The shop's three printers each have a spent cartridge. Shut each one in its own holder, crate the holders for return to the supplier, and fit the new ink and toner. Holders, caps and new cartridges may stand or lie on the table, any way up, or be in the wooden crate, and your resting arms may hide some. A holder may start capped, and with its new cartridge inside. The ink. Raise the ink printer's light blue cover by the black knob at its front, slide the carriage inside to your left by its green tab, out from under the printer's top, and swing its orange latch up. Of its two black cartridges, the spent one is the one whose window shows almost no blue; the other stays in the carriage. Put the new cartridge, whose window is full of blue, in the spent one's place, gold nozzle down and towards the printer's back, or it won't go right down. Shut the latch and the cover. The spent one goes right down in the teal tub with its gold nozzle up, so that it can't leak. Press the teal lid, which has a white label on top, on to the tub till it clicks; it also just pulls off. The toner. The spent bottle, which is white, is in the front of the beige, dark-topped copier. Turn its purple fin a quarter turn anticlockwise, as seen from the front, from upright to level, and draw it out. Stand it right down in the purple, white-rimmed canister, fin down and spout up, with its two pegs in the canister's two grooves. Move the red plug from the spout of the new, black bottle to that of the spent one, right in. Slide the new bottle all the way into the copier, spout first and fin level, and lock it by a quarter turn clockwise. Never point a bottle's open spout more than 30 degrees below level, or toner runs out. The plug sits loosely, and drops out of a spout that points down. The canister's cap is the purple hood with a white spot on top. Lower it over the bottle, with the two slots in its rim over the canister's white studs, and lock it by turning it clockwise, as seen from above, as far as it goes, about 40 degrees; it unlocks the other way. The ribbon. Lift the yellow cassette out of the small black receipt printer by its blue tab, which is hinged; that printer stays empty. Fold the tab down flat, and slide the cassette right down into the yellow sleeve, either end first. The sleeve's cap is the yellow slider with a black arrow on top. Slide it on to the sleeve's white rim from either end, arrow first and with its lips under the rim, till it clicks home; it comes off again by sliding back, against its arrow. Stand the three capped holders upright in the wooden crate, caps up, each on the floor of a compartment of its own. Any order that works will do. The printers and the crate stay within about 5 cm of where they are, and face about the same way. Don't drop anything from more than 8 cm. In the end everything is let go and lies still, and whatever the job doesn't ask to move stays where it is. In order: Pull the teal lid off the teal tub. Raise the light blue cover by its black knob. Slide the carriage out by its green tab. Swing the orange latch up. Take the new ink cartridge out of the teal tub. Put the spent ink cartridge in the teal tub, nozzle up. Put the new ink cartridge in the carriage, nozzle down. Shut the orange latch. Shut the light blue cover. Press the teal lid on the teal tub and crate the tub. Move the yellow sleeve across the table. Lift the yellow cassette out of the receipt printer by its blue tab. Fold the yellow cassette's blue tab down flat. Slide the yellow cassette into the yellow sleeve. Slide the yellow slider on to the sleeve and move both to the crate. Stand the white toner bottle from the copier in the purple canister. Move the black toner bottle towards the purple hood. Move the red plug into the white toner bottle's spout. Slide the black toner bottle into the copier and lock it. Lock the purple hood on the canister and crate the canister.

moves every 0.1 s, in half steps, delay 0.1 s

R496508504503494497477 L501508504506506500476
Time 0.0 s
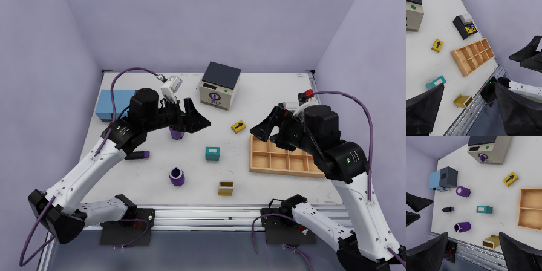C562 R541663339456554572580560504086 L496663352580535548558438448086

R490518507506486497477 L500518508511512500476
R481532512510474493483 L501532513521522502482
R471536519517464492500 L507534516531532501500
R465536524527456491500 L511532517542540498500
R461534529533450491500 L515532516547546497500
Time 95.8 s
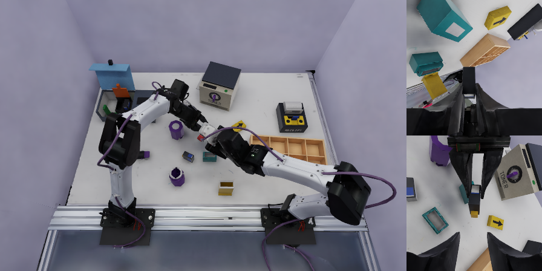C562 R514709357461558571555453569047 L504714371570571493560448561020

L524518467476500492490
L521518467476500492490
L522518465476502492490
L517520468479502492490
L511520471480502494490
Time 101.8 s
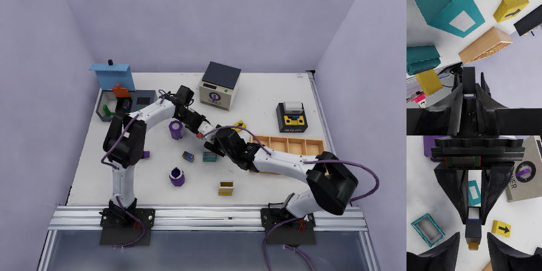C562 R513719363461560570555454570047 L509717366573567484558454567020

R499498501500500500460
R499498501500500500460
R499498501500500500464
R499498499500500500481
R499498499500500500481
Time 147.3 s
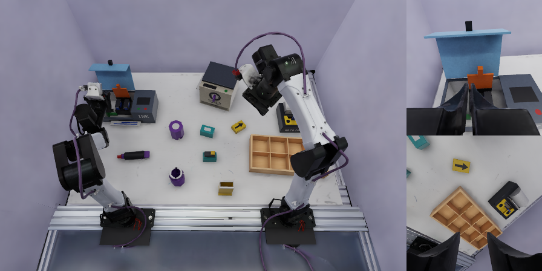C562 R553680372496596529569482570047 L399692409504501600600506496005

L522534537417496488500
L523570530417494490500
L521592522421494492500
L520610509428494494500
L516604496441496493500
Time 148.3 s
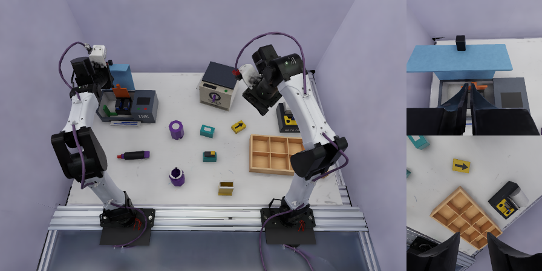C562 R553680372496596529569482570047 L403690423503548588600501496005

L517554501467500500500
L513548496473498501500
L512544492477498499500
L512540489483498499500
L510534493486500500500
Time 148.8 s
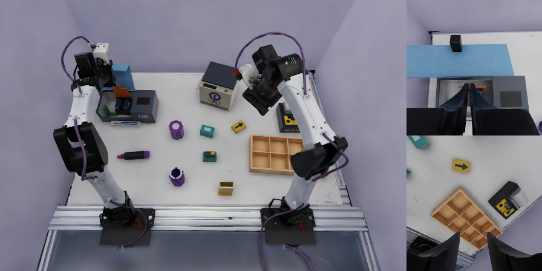C562 R553680372496596529569482570047 L404692423502555584600501496005

L513532496489500500500
L511528498489500500500
L507522499492500500500
L501510499
hold
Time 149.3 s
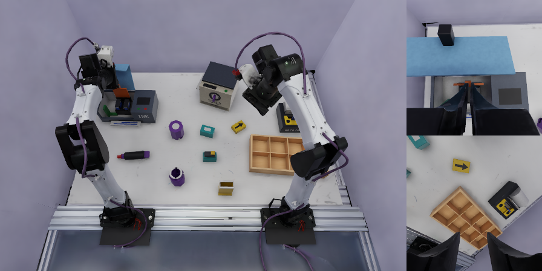C562 R553680372496596529569482570047 L406697423503560580600501496005

L497492500
L499492501
L499492501
L499492501
L499492501
L499494501
L499494501
L499496501
L499496501
L499496501
L499496501
L499496501
L500496500
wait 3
L497498511
L497502523
L496510531503498500500
L499528534
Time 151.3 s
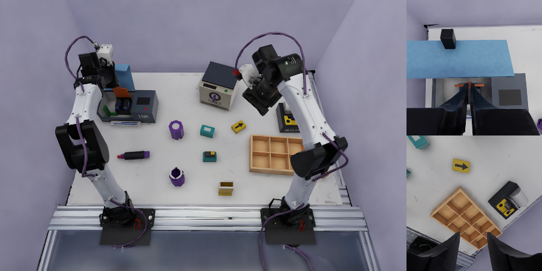C562 R553680372496596529569482570047 L405694424502558581600501496005

L499552523
L500560514493498498500
L497546497
L493536481
L494540464494496497500
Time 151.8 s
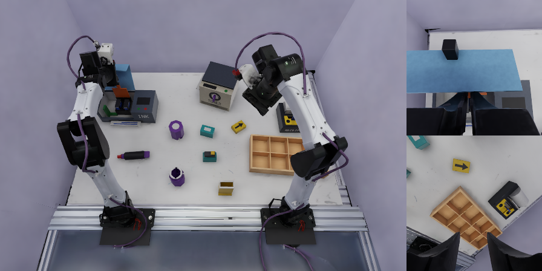C562 R553680372496596529569482570047 L404697428502557582600502497005

L496536452493498498500
L496518446
L498524439
L498530439
L497538442
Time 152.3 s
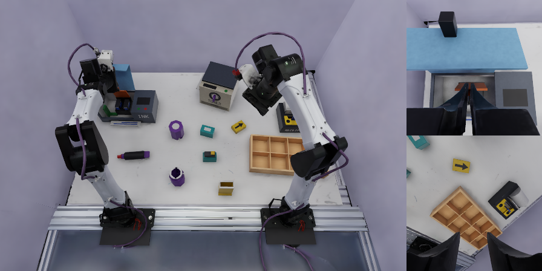C562 R553680372496596529569482570047 L404700421501558582600502498005

L499546443496500498500
L499554443
L500564442
L502568446
L501570455499504499500
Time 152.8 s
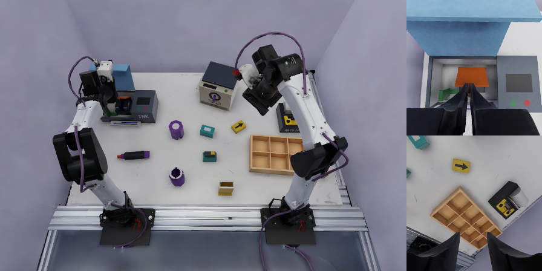C562 R553680372496596529569482570047 L403706412500558581600502499005

L501566466
L502554476
L503546480
L505542482499502499500
L505544479494502497500
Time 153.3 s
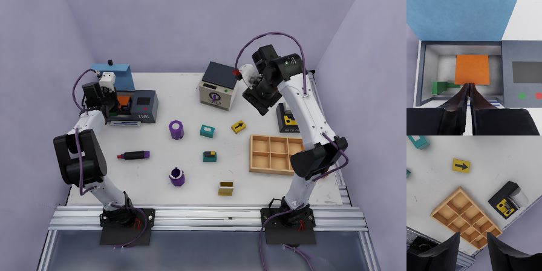C562 R553680372496596529569482570047 L403714408500557582600502499005

L505542479492502497500
L506542478490502495500
L508548476487502495500
L508552473486502497500
L508556471485502495500
L508556471485502495500
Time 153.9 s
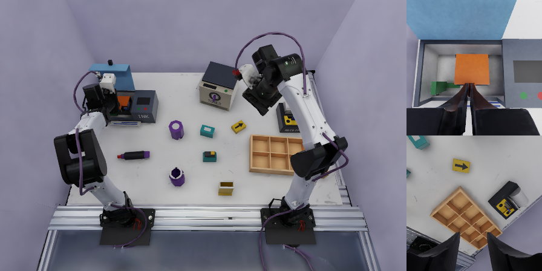C562 R553680372496596529569482570047 L403715408500557582600502499005

L508554473485502495500
L508552473485502495500
L506550475485502495500
L506550475486502497500
L506550475485502495500
L508548476487502495500
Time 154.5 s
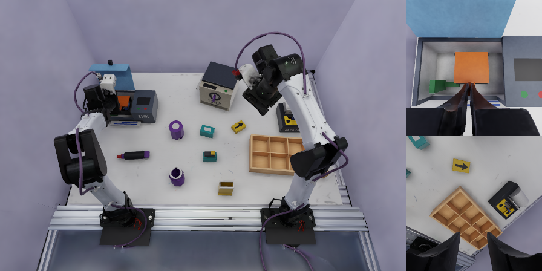C562 R553680372496596529569482570047 L403717407500558581600502498005

L506536483489502497500
L506534483489500497500
L505534482489500497500
L505534482489500497500
L504514475492500497500
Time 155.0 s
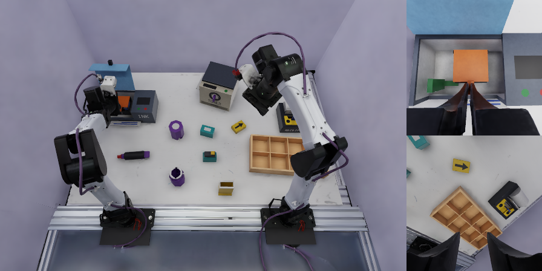C562 R553680372496596529569482570047 L404718406501557582600501497005

L504494466493500498500
L503472459496500498500
L501450452497500500500
L496416479500498500531
L494382511506500500531
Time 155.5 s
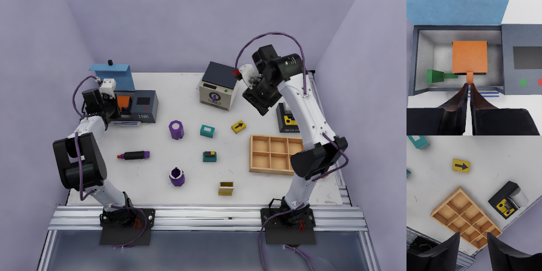C562 R553680372496596529569482570047 L404718401502560580600500497008

L493350556513502502523
L493362559517502503500
L497370569516502502500
L500390564507502499500
L498378576506500497500
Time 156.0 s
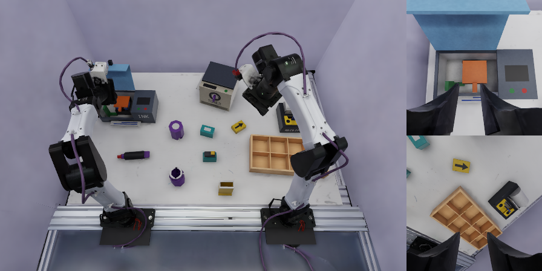C562 R553680372496596529569482570047 L401700408501558582600501498035

L500364591511500500500
L506362591514500500500
L512386585513500499500
L512414574510500496500
L512436557507498496500
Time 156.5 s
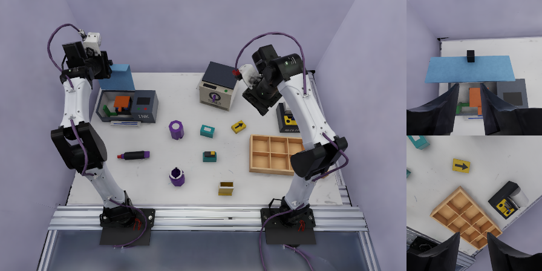C562 R553680372496596529569482570047 L399681427502554584600502496035

L511452547507496496500
L514456541509498497500
L516456537510498499500
L515458533511496500500
L512458527511496500500
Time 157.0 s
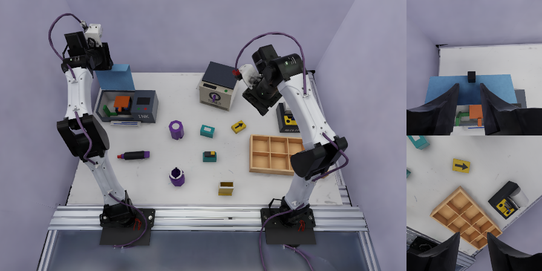C562 R553680372496596529569482570047 L399682435504555583600500495035

L511458523511496500500
L509454524514496500500
L509454524514496500500
L511454526514496500500
L511448523516496502500
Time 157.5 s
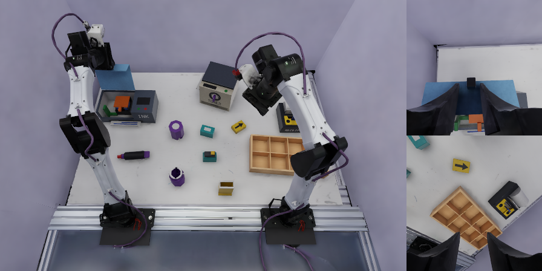C562 R553680372496596529569482570047 L399684438504556582600500495035

L511446517516496502500
L510444513516496502500
L511444512516496502500
L511444512516496502500
L510444513516496502500
L508446512514498500500
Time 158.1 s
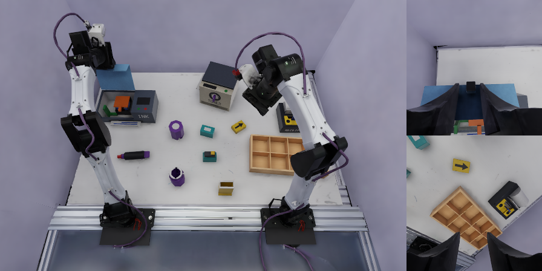C562 R553680372496596529569482570047 L400685439503556583600500496035

L504448510514498500500
L500462506511498500500
L497484500
L499492499
L499494496
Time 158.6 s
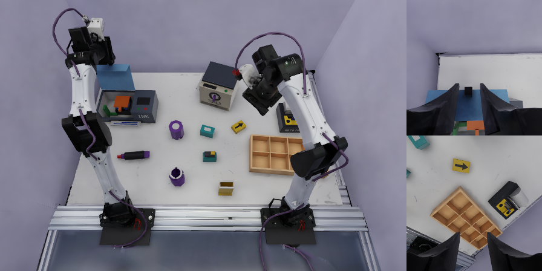C562 R553680372496596529569482570047 L401679441502551586600500497035

L500496494
L500498494
L500498494
L500498494
L499498496
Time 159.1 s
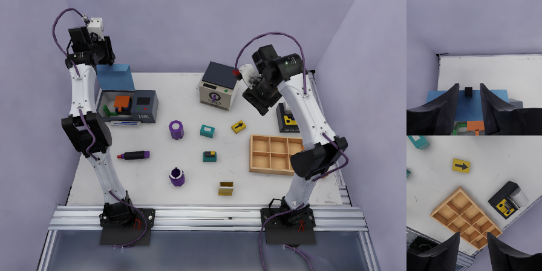C562 R553680372496596529569482570047 L401678441502551586600500497035

hold
hold
hold
hold
L496518498
L492532497499498501500
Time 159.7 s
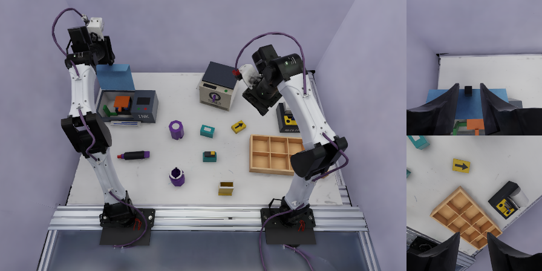C562 R553680372496596529569482570047 L401678441502550586600500497035

L490540495
L490534498
L490512501506498503495
L491496503506498503495
L491496503503498503490
